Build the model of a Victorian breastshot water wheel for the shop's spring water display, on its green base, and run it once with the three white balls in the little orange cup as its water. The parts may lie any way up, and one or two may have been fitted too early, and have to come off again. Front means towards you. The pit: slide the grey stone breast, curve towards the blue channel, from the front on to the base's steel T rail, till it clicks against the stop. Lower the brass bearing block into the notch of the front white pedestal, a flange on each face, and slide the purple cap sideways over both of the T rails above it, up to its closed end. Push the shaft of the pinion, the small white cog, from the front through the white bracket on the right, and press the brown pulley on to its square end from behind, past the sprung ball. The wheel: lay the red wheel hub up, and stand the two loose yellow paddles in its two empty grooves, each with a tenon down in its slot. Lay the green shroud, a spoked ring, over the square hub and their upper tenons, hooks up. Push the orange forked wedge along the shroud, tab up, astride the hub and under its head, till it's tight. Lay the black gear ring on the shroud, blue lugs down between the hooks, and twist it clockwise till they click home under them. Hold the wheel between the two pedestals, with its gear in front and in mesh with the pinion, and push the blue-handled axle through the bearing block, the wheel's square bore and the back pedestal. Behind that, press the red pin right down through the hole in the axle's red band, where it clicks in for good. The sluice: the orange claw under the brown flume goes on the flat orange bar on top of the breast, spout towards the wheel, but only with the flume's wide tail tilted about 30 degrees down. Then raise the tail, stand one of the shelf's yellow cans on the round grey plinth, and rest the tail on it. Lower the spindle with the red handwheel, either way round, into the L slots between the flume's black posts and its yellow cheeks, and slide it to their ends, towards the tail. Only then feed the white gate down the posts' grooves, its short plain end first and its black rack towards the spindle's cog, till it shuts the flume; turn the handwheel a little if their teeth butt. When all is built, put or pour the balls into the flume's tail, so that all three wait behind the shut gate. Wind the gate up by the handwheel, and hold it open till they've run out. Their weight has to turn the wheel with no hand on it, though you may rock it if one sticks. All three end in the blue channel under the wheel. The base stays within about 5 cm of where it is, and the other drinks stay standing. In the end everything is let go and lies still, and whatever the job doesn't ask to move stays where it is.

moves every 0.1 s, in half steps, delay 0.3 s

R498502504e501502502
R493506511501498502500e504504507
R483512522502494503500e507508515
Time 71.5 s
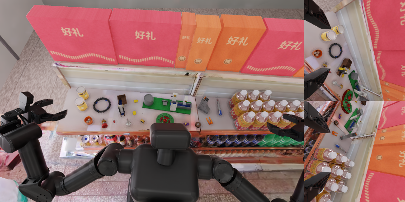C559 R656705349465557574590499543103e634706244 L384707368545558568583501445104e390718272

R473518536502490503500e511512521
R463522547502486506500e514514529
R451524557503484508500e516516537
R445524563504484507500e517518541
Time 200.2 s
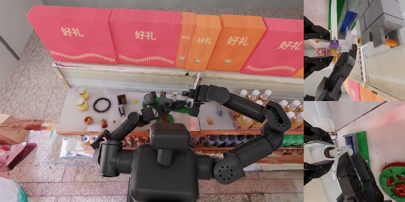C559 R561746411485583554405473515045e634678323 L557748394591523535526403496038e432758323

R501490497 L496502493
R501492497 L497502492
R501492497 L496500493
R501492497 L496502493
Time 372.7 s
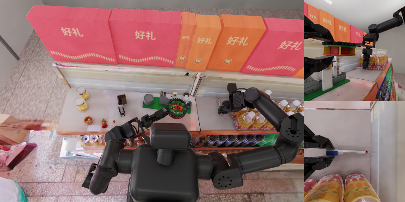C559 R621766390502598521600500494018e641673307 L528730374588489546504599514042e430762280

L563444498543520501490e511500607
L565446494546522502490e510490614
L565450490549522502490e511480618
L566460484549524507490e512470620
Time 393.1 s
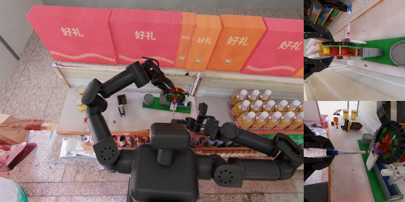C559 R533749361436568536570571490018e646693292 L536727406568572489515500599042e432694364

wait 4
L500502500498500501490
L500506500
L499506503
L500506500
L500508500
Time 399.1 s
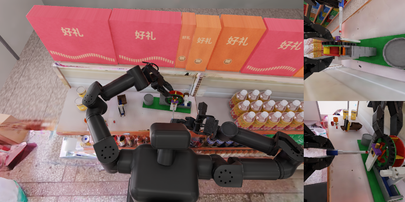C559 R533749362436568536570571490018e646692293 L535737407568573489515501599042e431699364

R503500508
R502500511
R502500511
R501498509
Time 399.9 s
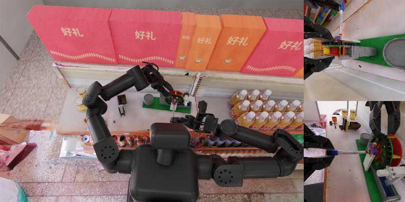C559 R534749365436569536570571489018e646690295 L535737407568573489515501599042e431699364

R503498508
R500498504
hold
hold
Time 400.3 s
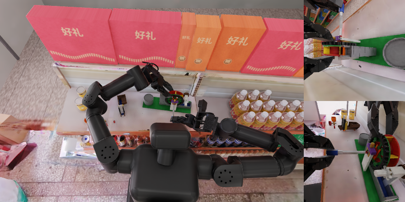C559 R534749367436568536570571489018e646690296 L535737407568573489515501599042e431699364

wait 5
R502500503
R503500505
R502500506
R500500507
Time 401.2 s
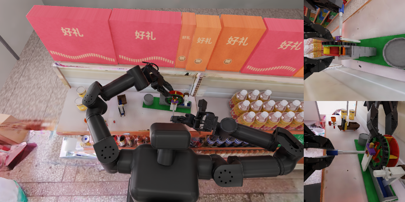C559 R534749367436568536570571490018e646689297 L535737407568573489515501599042e431699364

R501500509
R503500508
R502500506
R502500506
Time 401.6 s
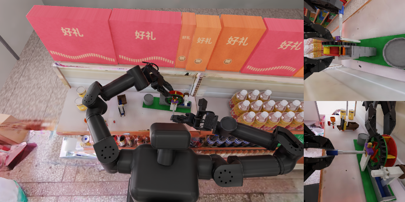C559 R534749369436568536570571489018e645689298 L535737407568573489515501599042e431699364

R503500508
R502500511
R502500511
R502500506
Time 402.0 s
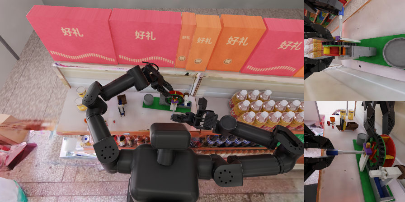C559 R534749370436568536570571490018e645688299 L535737407568573489515501599042e431699364

R502500506
R503500508
R503500508
R502500511
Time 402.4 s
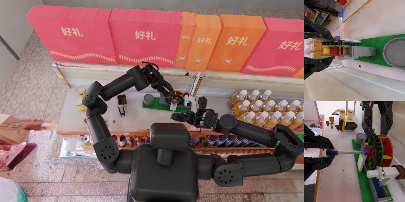C559 R535749371436568536570571490018e645687300 L535737407568573489515501599042e431699364

R503500508
R502502506
R503500508
R502500511
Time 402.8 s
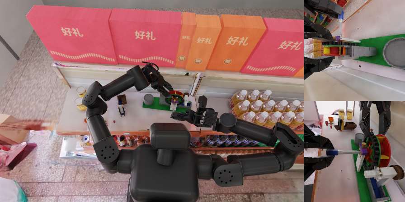C559 R535749373436568536570571490018e645686301 L535737407568573489515501599042e431699364

R502500511
R502502506
R502502506
R503502508
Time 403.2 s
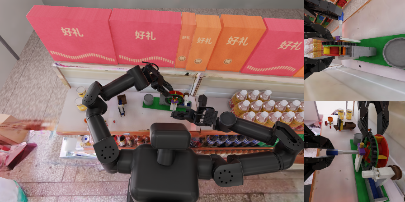C559 R535749375436568536570571490018e644686302 L535737407568573489515501599042e431699364

R503500508
R503500508
R502502506
R501502509
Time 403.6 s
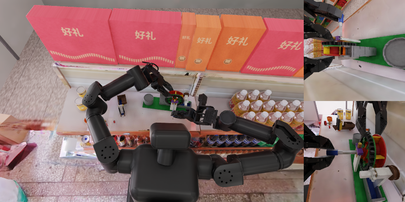C559 R535749376436568536570571490018e644685303 L535737407568573489515501599042e431699364

R501502509
R503500508
R502500506
R502502506
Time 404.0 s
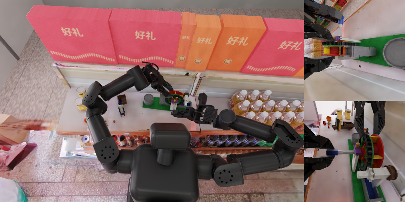C559 R536749378436568536570571490018e644684304 L535737407568573489515501599042e431699364

R502502506
R502502506
R503502508
R501500509
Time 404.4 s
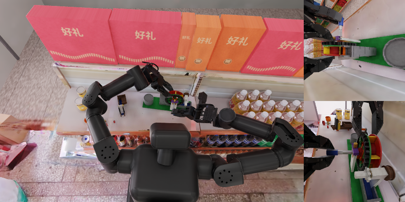C559 R536749379436568536570571490018e643683305 L535737407568573489515501599042e431699364

R502500506
R502502506e501508502
R501502509e499510503
R503502508
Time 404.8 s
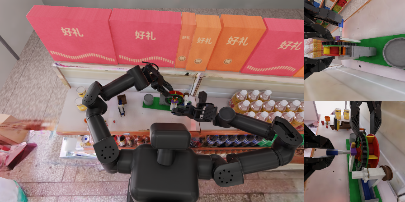C559 R536749381436568536570571490018e643683306 L535737407568573489515501599042e431699364

R503502508
R502500506
R503500508
R503502508
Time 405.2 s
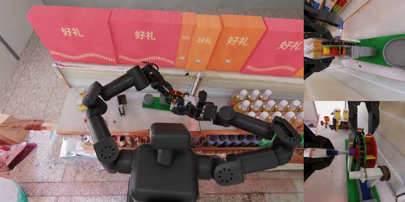C559 R536749382436568536570571490018e643684307 L535737407568573489515501599042e431699364

R501502509
R501500509
R502500506
R502502506
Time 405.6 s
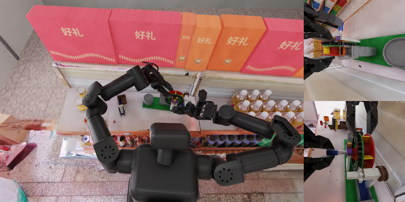C559 R536749384436568536570571490018e642683308 L535737407568573489515501599042e431699364

R503502508
R503500508
R503500508
R502502506
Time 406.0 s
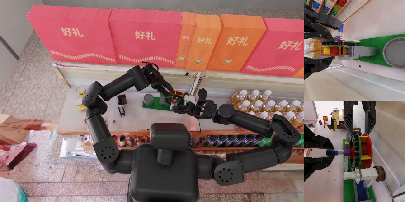C559 R537749385436568536570571490018e642683309 L535737407568573489515501599042e431699364

R503502508
R501502509
R501502509
R503502508
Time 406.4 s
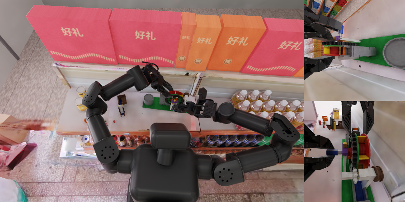C559 R537749387436568536570571490018e641682310 L535737407568573489515501599042e431699364

R502500506
R502500506
R503502508e499510503
R501502509e500510504
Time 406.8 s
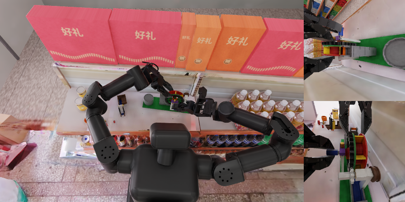C559 R537749389436568536570571490018e641682311 L535737407568573489515501599042e431699364

R501502509
R502502506
R500500500
hold
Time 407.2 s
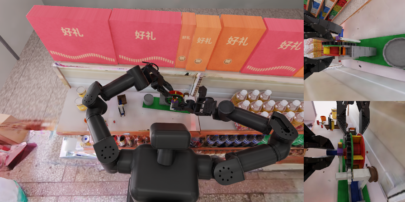C559 R537749390436568536570571490018e641683312 L535737407568573489515501599042e431699364

hold
hold
hold
R500500500500500500514 L502500499503500501514
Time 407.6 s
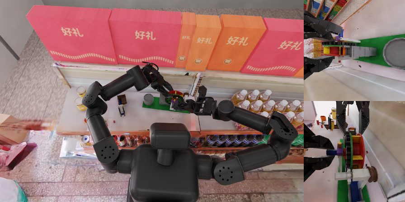C559 R537749390436568536570571490018e641683313 L535737407568573489515501599042e431699364

R500500500500500500513 L500500500503500501508
R500500500500500500510 L499500498500500500505
hold
hold
hold
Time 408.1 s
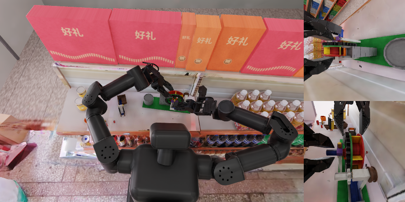C559 R537749390436568536570571490027e641683312 L536737407568573490515500599049e431699363

hold
R517482489 L481480503
R537462479 L462460503
R527468490 L470462505500500500477
R507486500 L487478501500500500477
L494488499500500500484
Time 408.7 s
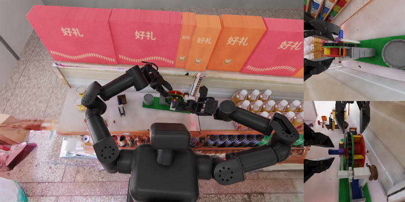C559 R540747388437569535570570489029e641683310 L533735407567573489515501599049e430698363

L493490497500500500495
L495490496
L496490498
L496490498
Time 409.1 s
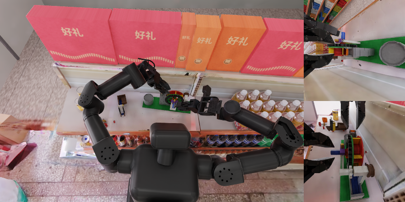C559 R542744388436568536570571489029e643684306 L530731407567573489515501599028e427695362

L496492498
L496492498
L498492497
L498492497
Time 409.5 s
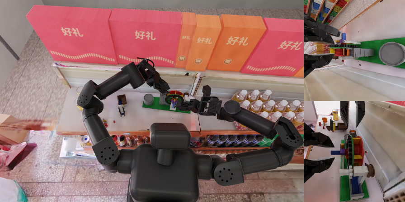C559 R542744388436568536570571490029e643684306 L529729407567573489515501599028e427695362

L498492497
L496492498
L496492498
L496494498
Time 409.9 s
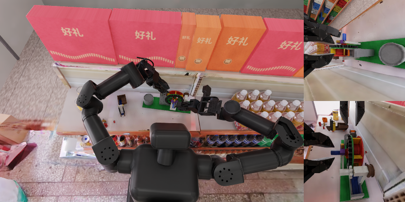C559 R542744388436568536570571490029e643684306 L528728407567573489515501599028e426694362

L498494497
L498492497
L498494497
L499496498
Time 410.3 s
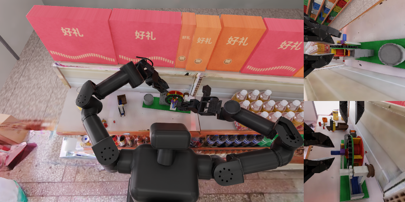C559 R542744388436568536570571490029e643684306 L527727407567573489515501599028e426694361

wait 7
L494502499499500498500e493504497
L481506500496498493500e479516489
L461512501494496487500e459530476
L438520503491494482500e439542460
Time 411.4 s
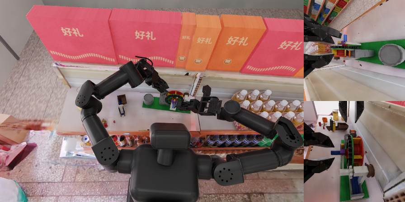C559 R542744388436568536570571490029e643684306 L527726406568573489515501599028e424694361

L414528502489490479500e425548445
L394532501488488477500e414550427
L375536494491484478500e409542408
L361536486494482483500e408528392
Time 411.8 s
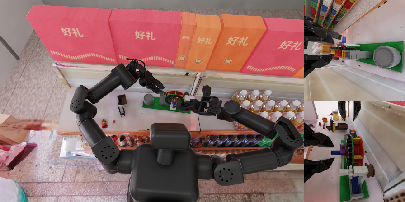C559 R542744388436568536570571490029e643684306 L518728406575565488513503599028e416699355

L352536475497482488500e414510382
L354530464500484493500e422488377
L360526454500486500500e435464378
L372516446502490506500e450442387
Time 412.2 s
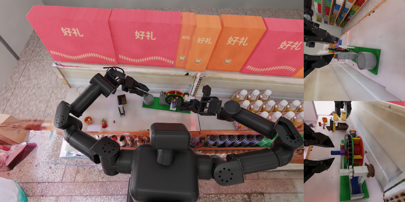C559 R542744388436568536570571490029e643684306 L493732404586551493505505600028e398705337

L390508442504494510500e465426399
L410500441504496514500e479418414
L431488447504500514500e491412433
L452496450501506516500e503412456
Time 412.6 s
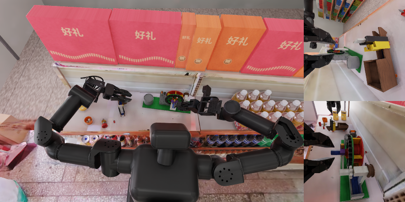C559 R542744388436568536570571490029e643684306 L468734395586550501498503600028e386697314

L467510455495506515500e509428473
L481504467498506511500e508446483
L490502480498504508500e506466491
L496502490e502486496
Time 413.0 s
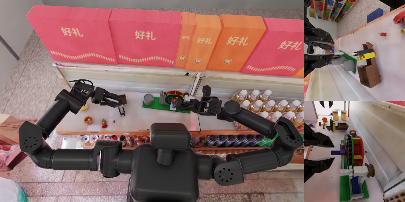C559 R542744388436568536570571490029e643684306 L455731385582558501499498600028e384682301

L500502496
hold
hold
hold
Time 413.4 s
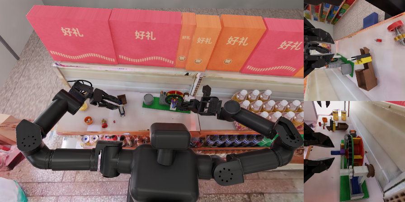C559 R542744388436568536570571490029e643684306 L453731382579561499502499600028e385675300

L496510500e501500502
L482528505501504502500e501498509
L461554506503508508500e503496519
L444580497502510511500e504496526
L437596486499514513500e505498530
L432604472495518515500e505502535
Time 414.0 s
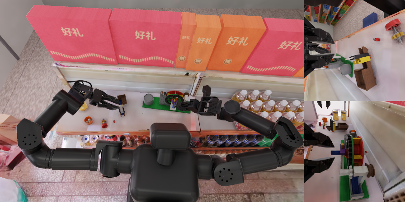C559 R542744388436568536570571490029e643684306 L451733382579562498504498600028e386675301

L438596461495518515500e504504533
L448580459496516512500e504504526
L466550472495510508500e503504517
L483526487496504505500e501504509
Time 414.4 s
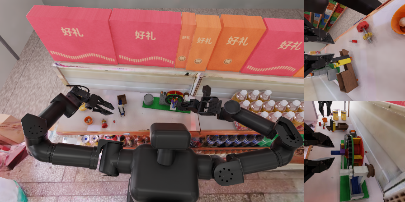C559 R542744388436568536570571490029e643684306 L440750379573568490516497599028e386675307

L494510494
L498504497
L497504499
hold
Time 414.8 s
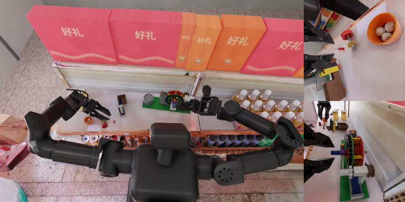C559 R542744388436568536570571490029e643684306 L434758375569571484522500597028e387675309

hold
L496504498
L497504499
hold
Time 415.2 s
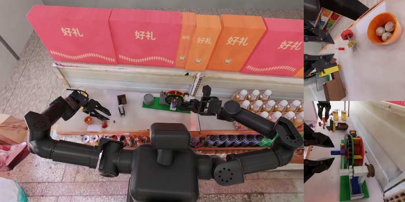C559 R542744388436568536570571490029e643684306 L434758375569571484522500597028e387675310

hold
hold
hold
hold
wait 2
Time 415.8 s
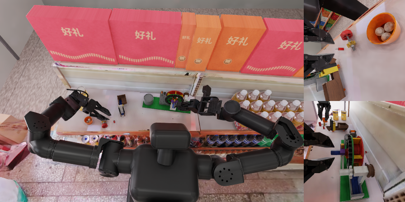C559 R542744388436568536570571490029e643684306 L434759375569571484523500597028e387675310

L508508497500498500500
L514514496
L515514493499496498500
L513512494
L513512494
L512508497500498500500
